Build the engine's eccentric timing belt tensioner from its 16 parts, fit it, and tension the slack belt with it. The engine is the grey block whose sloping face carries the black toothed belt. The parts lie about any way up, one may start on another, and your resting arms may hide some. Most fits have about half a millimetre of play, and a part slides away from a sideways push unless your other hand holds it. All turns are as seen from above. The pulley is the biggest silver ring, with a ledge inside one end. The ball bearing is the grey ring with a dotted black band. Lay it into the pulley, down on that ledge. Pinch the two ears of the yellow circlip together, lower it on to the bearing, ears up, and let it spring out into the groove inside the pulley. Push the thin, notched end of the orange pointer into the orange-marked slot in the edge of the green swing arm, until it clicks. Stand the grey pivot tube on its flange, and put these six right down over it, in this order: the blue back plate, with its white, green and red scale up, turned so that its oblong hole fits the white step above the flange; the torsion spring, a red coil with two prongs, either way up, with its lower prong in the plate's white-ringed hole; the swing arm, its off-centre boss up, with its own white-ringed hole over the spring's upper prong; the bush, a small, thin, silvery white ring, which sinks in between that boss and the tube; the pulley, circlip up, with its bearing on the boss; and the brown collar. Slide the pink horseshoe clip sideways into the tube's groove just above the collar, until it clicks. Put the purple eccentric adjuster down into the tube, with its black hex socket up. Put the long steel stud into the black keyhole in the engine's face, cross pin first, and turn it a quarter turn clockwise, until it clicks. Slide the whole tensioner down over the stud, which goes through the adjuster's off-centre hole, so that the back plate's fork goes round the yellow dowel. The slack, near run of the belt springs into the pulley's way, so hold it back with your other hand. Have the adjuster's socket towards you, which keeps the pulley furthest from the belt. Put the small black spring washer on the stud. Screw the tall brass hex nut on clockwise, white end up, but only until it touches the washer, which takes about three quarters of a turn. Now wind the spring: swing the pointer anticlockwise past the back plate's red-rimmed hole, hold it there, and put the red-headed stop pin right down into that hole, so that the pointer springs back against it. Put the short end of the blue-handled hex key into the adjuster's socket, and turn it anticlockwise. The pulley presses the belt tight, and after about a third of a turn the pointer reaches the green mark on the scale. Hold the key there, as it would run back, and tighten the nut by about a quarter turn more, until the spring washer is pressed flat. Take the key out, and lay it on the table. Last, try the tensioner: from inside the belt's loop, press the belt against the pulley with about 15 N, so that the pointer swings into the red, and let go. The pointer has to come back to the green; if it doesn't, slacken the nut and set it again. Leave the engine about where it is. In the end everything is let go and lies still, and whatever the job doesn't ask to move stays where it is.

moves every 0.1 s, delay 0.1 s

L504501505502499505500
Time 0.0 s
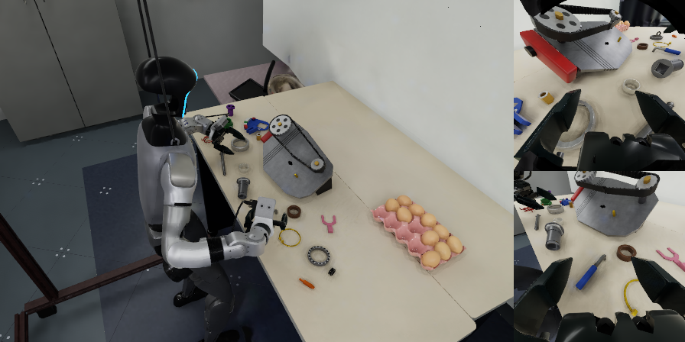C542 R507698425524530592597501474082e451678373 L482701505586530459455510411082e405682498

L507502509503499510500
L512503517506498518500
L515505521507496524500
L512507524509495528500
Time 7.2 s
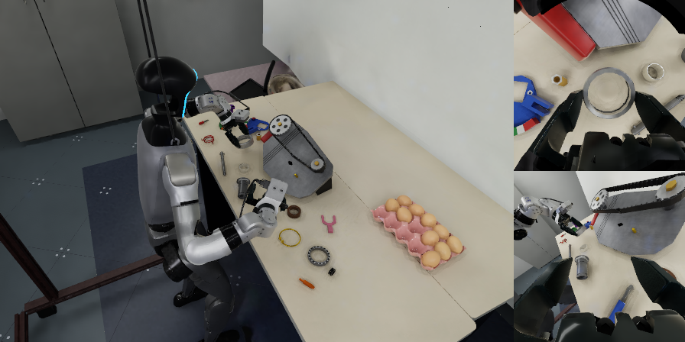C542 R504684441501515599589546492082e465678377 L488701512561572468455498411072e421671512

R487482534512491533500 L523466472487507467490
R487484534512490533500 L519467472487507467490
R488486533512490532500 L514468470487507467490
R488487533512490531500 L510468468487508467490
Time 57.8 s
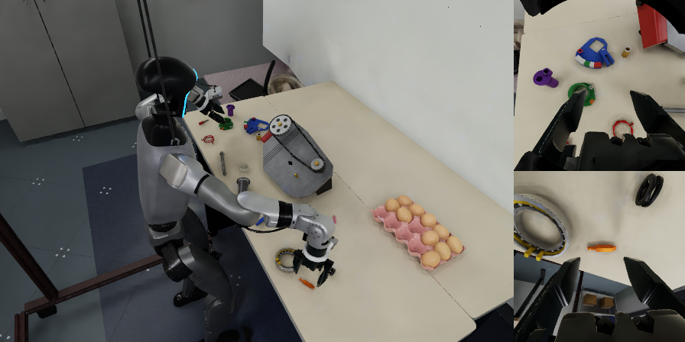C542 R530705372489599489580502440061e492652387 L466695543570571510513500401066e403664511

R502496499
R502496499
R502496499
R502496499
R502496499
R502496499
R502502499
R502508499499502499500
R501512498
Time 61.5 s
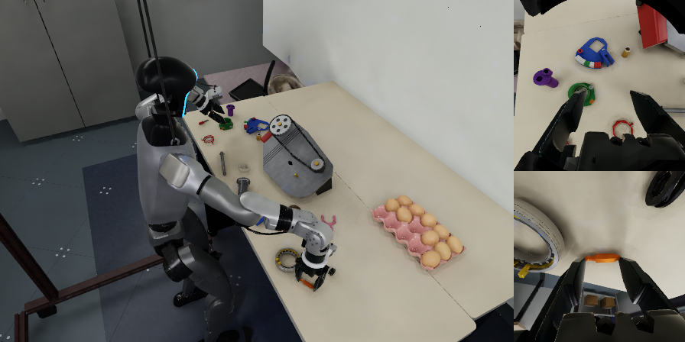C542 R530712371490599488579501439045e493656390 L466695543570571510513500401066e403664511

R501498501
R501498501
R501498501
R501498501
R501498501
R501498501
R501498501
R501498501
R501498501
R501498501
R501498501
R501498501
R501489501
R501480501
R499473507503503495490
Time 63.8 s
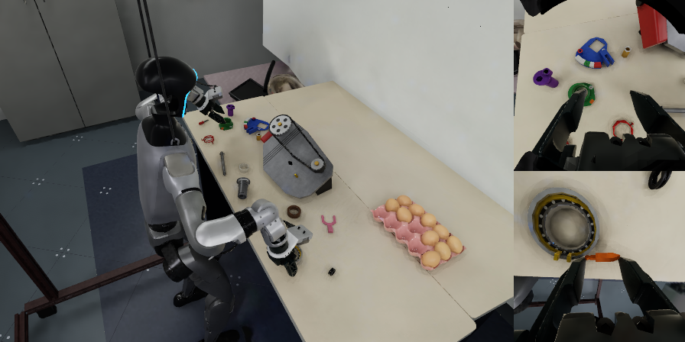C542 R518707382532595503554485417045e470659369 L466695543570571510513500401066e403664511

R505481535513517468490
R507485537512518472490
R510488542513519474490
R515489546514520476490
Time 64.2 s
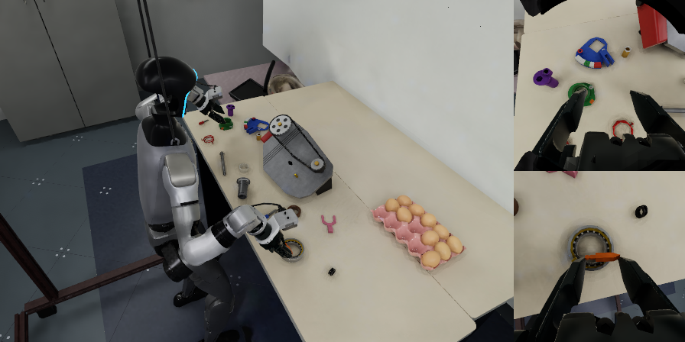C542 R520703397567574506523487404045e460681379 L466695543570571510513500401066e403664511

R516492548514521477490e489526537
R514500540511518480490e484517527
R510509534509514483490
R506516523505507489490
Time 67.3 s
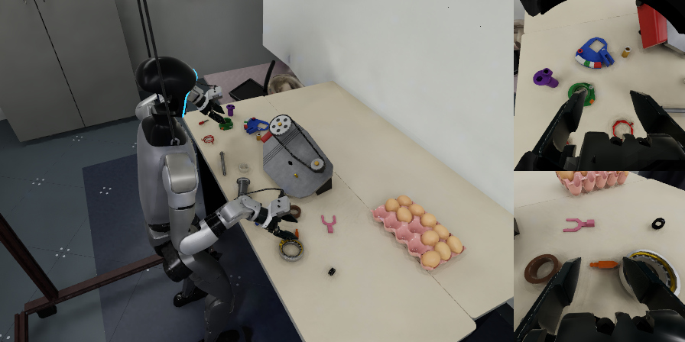C542 R527706413589546496494502400058e452691392 L466695543570571510513500401066e403664511

R491515504500498506500
R491515504499498506500
R491515504499498507500
R491515504499498507500
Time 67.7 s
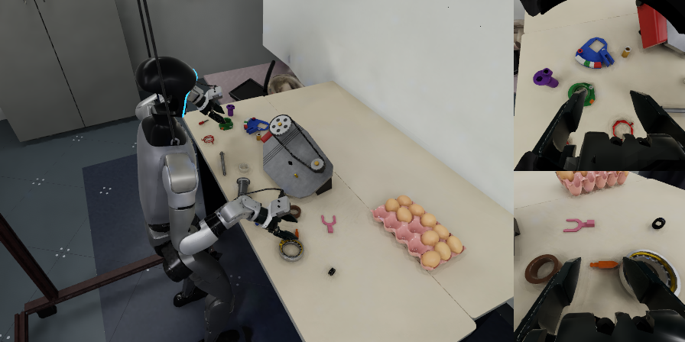C542 R527706413589546496494502400059e452691392 L466695543570571510513500401066e403664511

R491515504499498507500
R491515504499498506500
R491515504500498506500
R491515504500498506500
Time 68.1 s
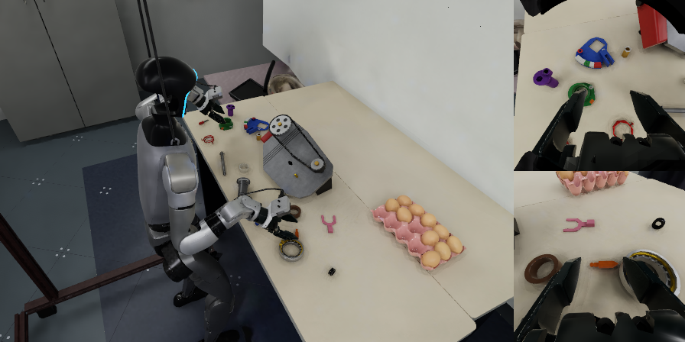C542 R527706413589546496494502400059e452691392 L466695543570571510513500401066e403664511

R491515504499498507500
R491515504499498507500
R491515504499498507500
R491515504499498506500
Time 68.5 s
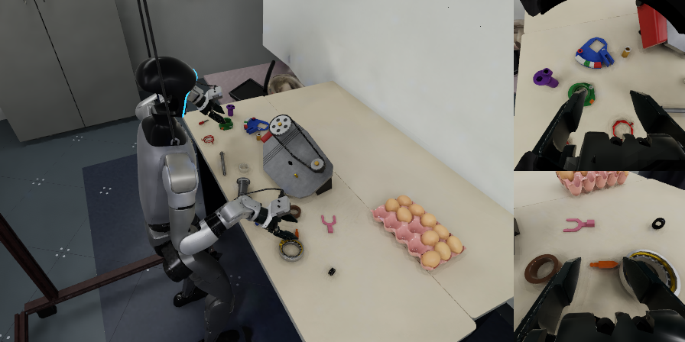C542 R527706413589546496494502400059e452691392 L466695543570571510513500401066e403664511

R491515504499498506500
R493509503500498506500
R494503503500499505500
R495497503500499504500
R496492502
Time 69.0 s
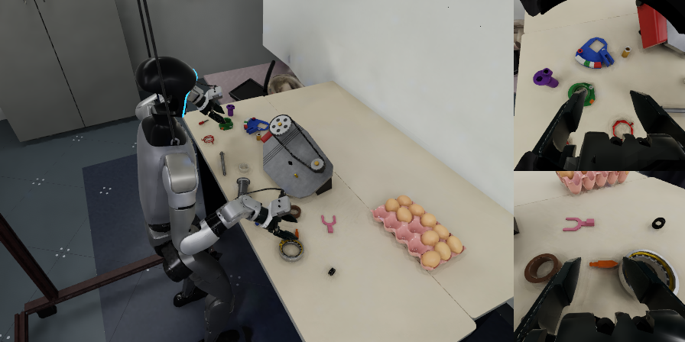C542 R527706413588548495494501400059e453691392 L466695543570571510513500401066e403664511

R498488504501499500500
R503480506503499497500
R500480503503498498522
R496481499502496500522
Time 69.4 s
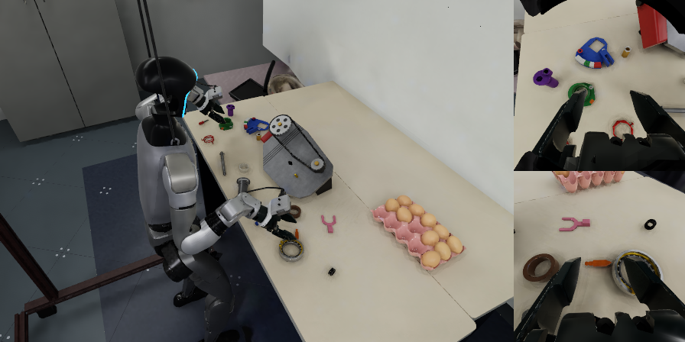C542 R526703411586550493493499400069e453691391 L466695543570571510513500401066e403664511

R483488488502493506512
R473495479502490511500
R480499477502487517500
R493498481503485519500
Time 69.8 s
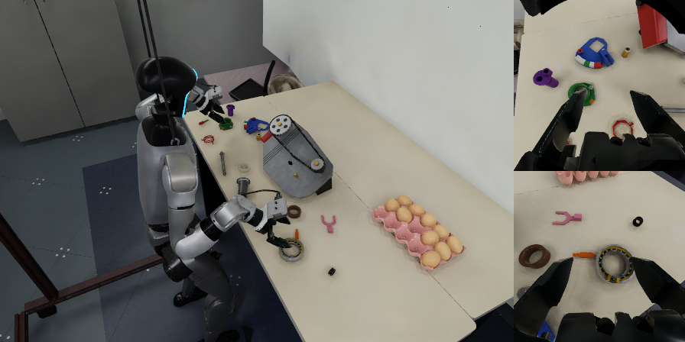C542 R521701403581558498499497400080e453688386 L466695543570571510513500401066e403664511

R504500488504487518500e526470467
R507503493504490516500e523469472
R506503501505495510500
R501504506505497505500
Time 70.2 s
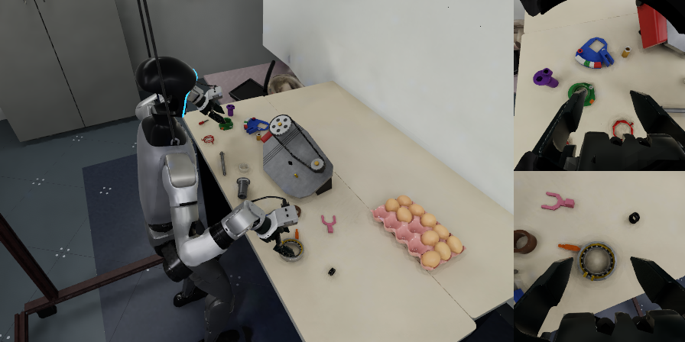C542 R522700396568573507513497401080e460679375 L466695543570571510513500401066e403664511

R500501507504499501500
R501499505
R501499504
R501499504
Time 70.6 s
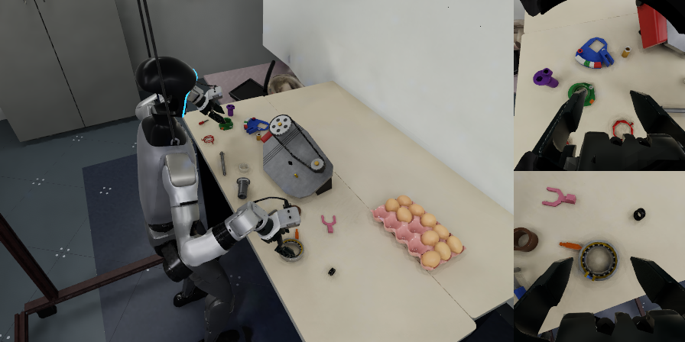C542 R522701397566575510514501401080e461678375 L466695543570571510513500401066e403664511

R501499504
R501499504
R501499504
R501499504
R501499504
R501499504
R501499504
R501499504
R501499503
R501499503
R501499503
R501499503
R501499503
R501499502
R500499502
R500499502
R500499502
R500499503
R500499502
R500499502
R501499502
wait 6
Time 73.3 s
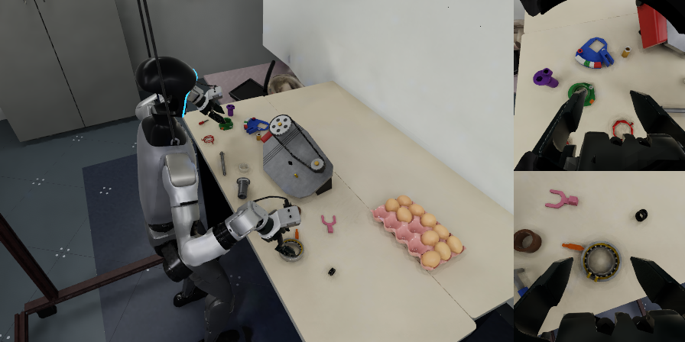C542 R522701398566574511514502401080e461678375 L466695543570571510513500401066e403664511

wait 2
R502507500
R504515500
R504520498500501500500
R502520497
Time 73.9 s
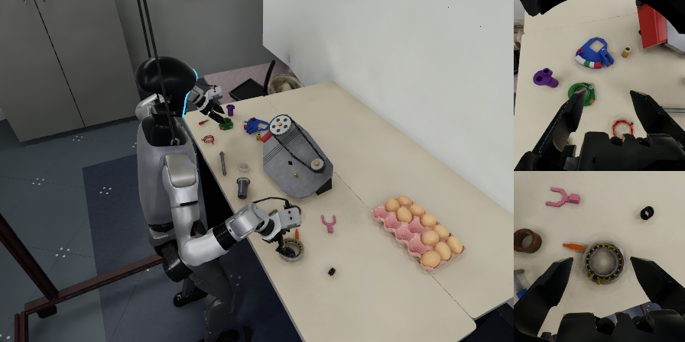C542 R523704399566574512515504401080e461679376 L466695543570571510513500401066e403664511

R501516497e494500498
R500514497e494499497
R500508498
R500504499
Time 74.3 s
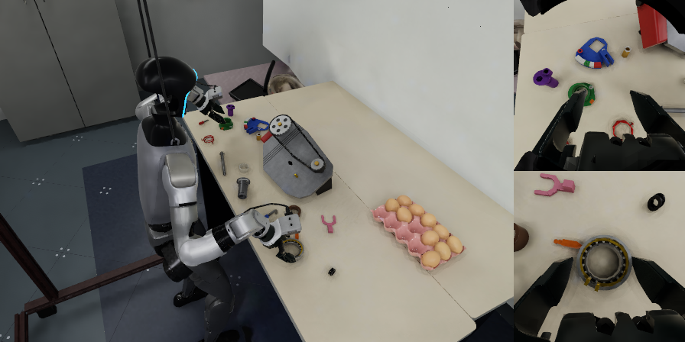C542 R523709399566574512514503401080e459680376 L466695543570571510513500401066e403664511

R499502499
R499502498
R499502498
R499502498
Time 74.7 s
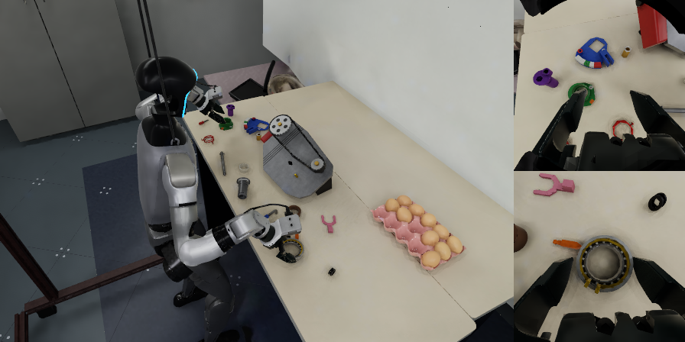C542 R523709399566574512514504401080e459680376 L466695543570571510513500401066e403664511

R499501498
R499501498
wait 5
R500500500499500500460
R500500500500500500460
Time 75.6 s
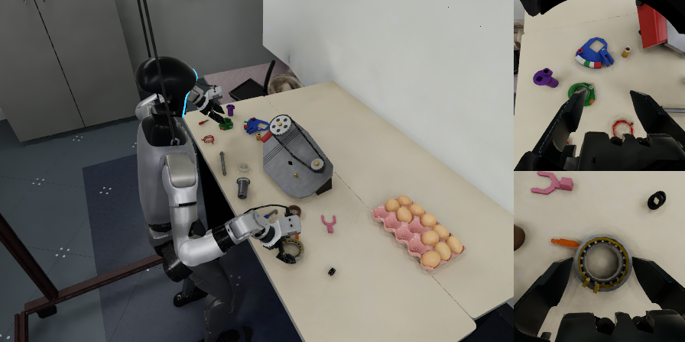C542 R523710398566574511514503401076e458680376 L466695543570571510513500401066e403664511

R500500500500500500460
R500500501500500500460
R500500500500500500460
hold
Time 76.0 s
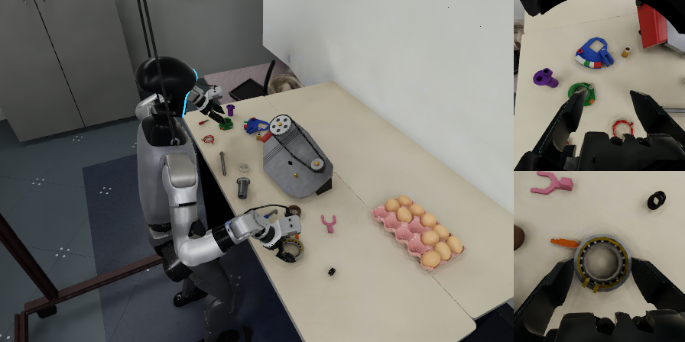C542 R523710398566574511514503401072e459680376 L466695543570571510513500401066e403664511

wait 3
R500494500
R500488499
R512488501
R526490503
R534496501
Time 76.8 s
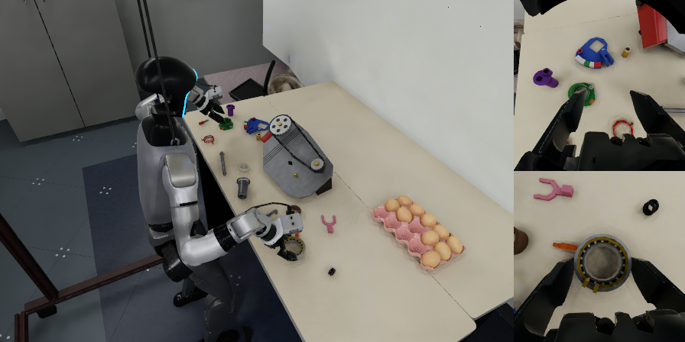C542 R525707398566574511514503401072e461679376 L466695543570571510513500401066e403664511

R535500500
R534501499
R533500499
R524504498
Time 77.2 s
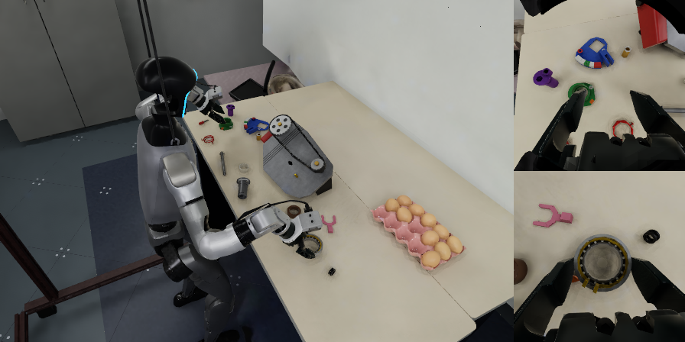C542 R537706399566575512514503401072e471676379 L466695543570571510513500401066e403664511

R517508498
R509508499
R507505500
R505500501
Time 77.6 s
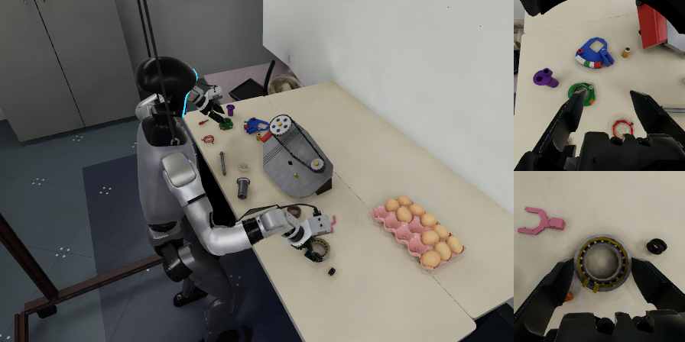C542 R542710398565575511514503401072e475675380 L466695543570571510513500401066e403664511

R503500501
hold
hold
hold
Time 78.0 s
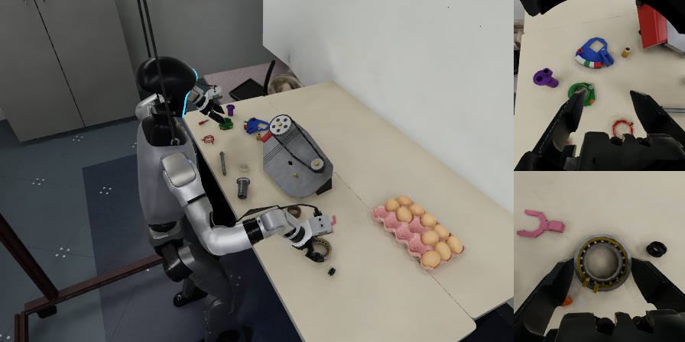C542 R543710398566575511514503401072e475675380 L466695543570571510513500401066e403664511

R501500501500499500514
R501500501500499500510
R500499501500499500509
R502497500
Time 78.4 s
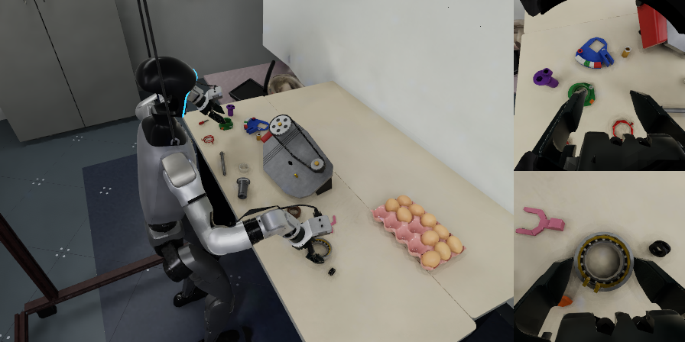C542 R543711399565575512514503401080e475675380 L466695543570571510513500401066e403664511

R502497500
R502496500
R502496500
R502496500
R502496500
R502496500
R502496500
R502496500
R502496500
R502497500
R501498500
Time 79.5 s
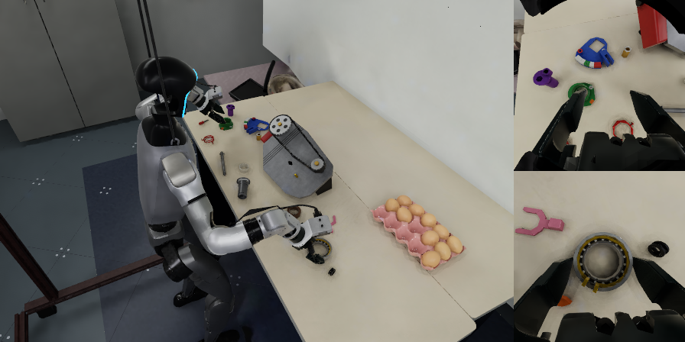C542 R543710398565575511514502401081e476674380 L466695543570571510513500401066e403664511

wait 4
R501490500 L500505509499502502500
R501480500 L500511518499504503500
R501471503501494499460 L499519532500505505500
R501468505502487498460 L498525537500506507500
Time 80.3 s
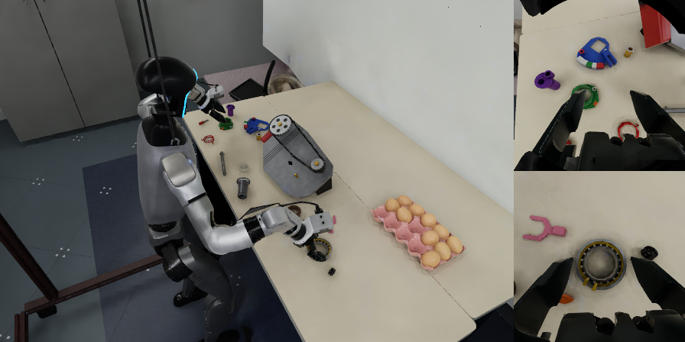C542 R544704398566574512516502401067e477671379 L467697548570571506509499400066e407662513

R503470507502478496460 L496525534500505508500
R504473510503472495473 L492525528500504508500
R505478508503470494485 L490518515500503507500
R505480507503470494495 L492512506500501505500
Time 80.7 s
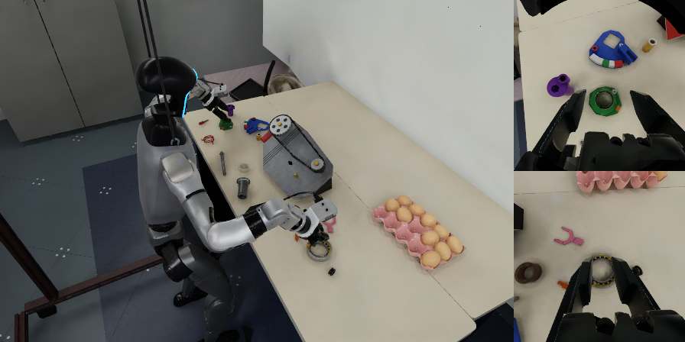C542 R545693400565569531541503409024e477663374 L468702557567574502504500400066e416661516

R495486511497473494500 L495507500500501503500
R485491515490477493500 L499502500
R473505521490478494500 L499502500
R468515523493479496500
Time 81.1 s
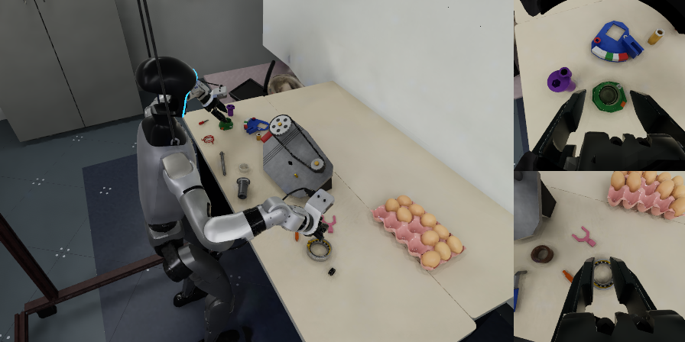C542 R542689404556567548568495427021e476656371 L466704558565576502503500400066e417661517

R473519518502476498500
R480518514509473500500
R485520507511474501500
R485523502510476503500
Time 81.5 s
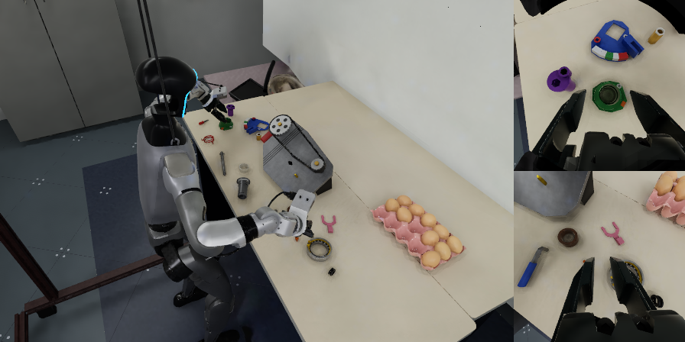C542 R531697411537564568589497454021e472659369 L466704558565576502503500400066e417661517

R488518502508481502500
R490516499505485502500
R493511498502492502500
R497506497500497501500
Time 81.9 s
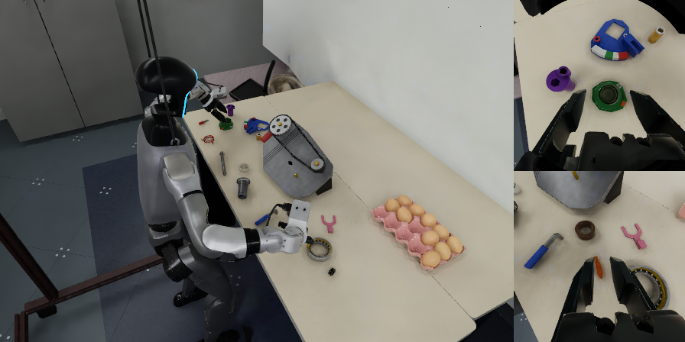C542 R528702412521558579596501473021e473663371 L466705558564576502503500400066e417661517

R499503498
R500502498
R500501498
hold
R501501498
R500501498
R500501498
hold
R500501498
R501501498
R501501498
hold
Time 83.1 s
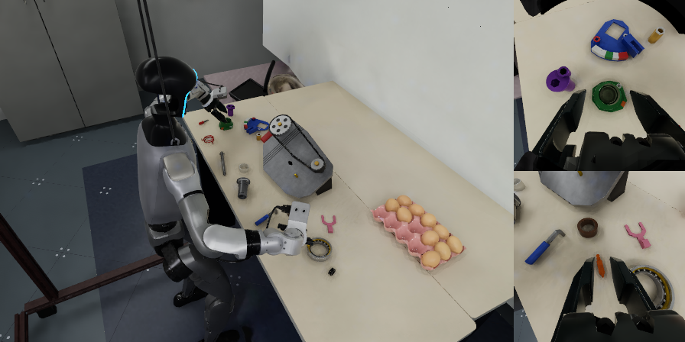C542 R528702412520559578596501474021e473664372 L466705558564576502503500400066e417661517

hold
hold
R500508499 L499505500
R499516499 L499510500
R499520499 L499513500
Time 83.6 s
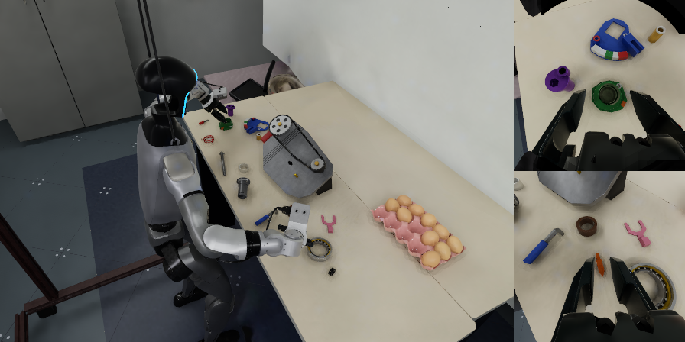C542 R528704412521558578596502473021e473665372 L466706558565576501503500400066e417662517

R499519499 L499513501
R499516499 L499510501
R499513500 L499508501
R500508500 L499505501
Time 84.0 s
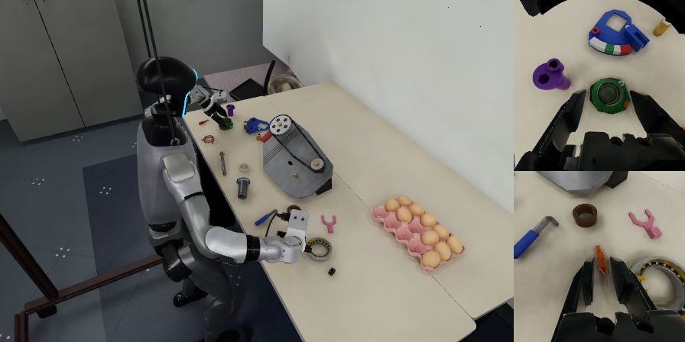C542 R527710411521558578596502473021e473668374 L466710558565576501502499400066e419664516

R500504501 L500502501
L500501500
hold
hold
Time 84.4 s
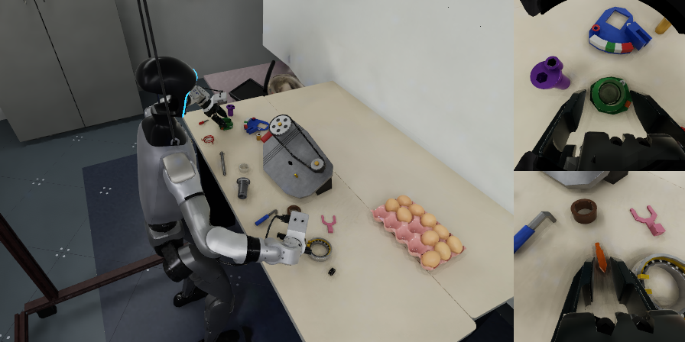C542 R527711411521559578596502473021e474669375 L466711558565576501503500400066e419664516

hold
hold
R500500501501499500478 L500500500500500500460
R500500500500499500478 L500500500500500500460
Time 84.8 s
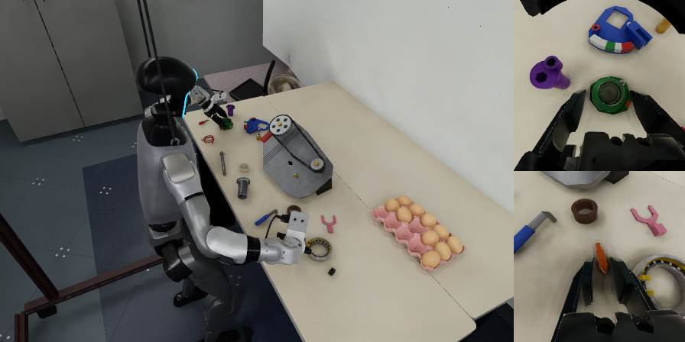C542 R527711412521559578596502473015e474669375 L466711558564577502502500400059e419664516

R500500499500500500491 L500500500500500500460
R499500499500500500491 L499500500499500500460
R500500499500500500491 L499500500500500500460
L499500500500500500460
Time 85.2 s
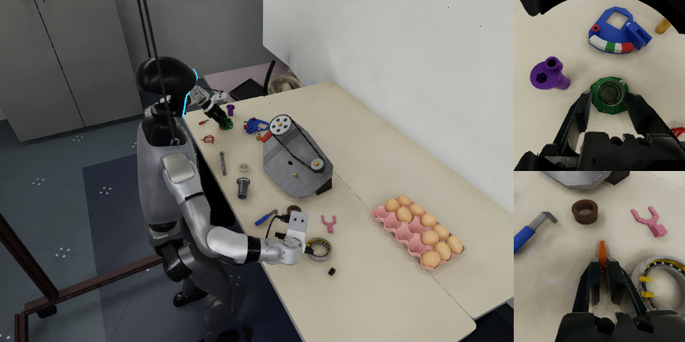C542 R527711412520558579597502474009e474669375 L466711558565576502502500400047e419664516

hold
hold
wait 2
R500491500
R500482500
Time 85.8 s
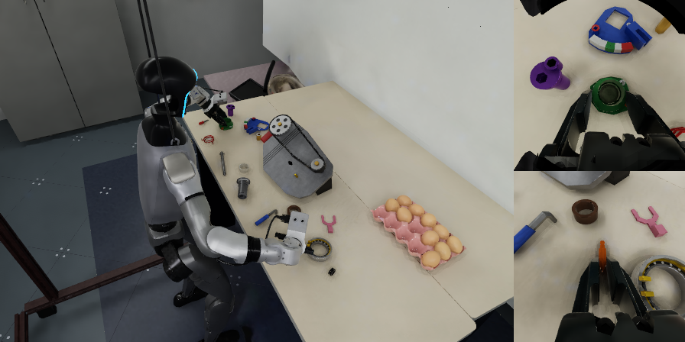C542 R527711412520558579597502474009e474668375 L466711558565576502502500400047e419664516

R497473502
R496469503501502500491
R481474509502507500491
R467480516502511500491
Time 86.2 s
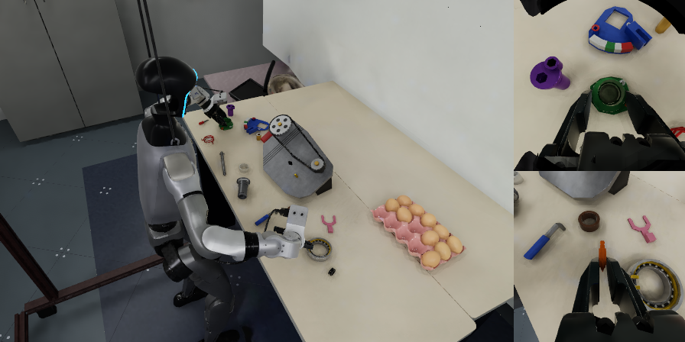C542 R525704411521560577596502472009e470663370 L466711558565576502502500400047e419664516

R451481526503515499491
R446476532503517496491
R449482541503520495491
R455489546502522495491
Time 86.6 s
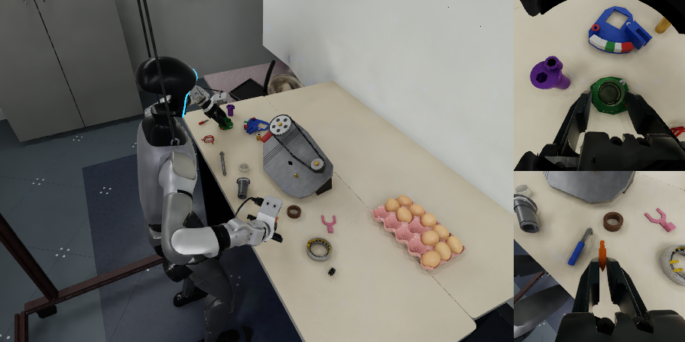C542 R505700419539560570587503450009e456659364 L466711558564576502502500400047e419664516

R463501545501521498491
R465511540499518502491
R473518528499512503491
R475523517498508505491
